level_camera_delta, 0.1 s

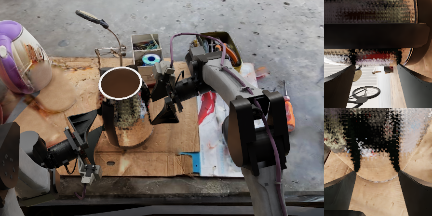R -33 627 439, -93 30 -21, -20 5 98, 79. L -187 621 392, 82 5 57, -3 100 -4, 79. Camera 705, -1 81 58, 100 1 0

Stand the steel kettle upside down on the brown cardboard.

R493488499503498505499 L501497500501501500499
